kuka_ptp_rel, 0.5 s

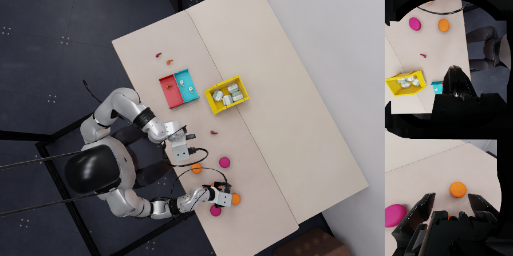R joints -24 -30 -13 -3 55 51 -47, 352 -308 55, 66 -43 -62, -54 -84 0, 67. L joints -132 36 -91 6 -58 57 -67, 258 -21 204, -1 -21 -98, -99 16 -3, 0. Camera 290 -60 1077, 3 8 -100, 92 -40 0

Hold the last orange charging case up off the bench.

R: PTP_REL {A1 -2.17, A2 4.02, A3 -3.61, A4 1.49, A5 -3.88, A6 0.43, A7 -3.44}
R: GRIP(68.1)
